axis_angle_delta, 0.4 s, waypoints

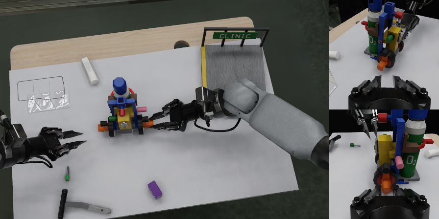R 526 14 31, 5 83 -55, 100 -6 0, 21. L 499 207 69, 25 -73 -64, -92 -38 7, 24. Camera 107 29 1270, 35 -5 -94, -14 -99 0

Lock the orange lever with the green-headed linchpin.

right position: 0.0 0.0 0.0; rotation: 0.82 -0.02 0.57 0.1; gripper: 0.0
left position: -5.3 2.6 -0.8; rotation: 0.39 0.27 0.88 24.5; gripper: 2.4
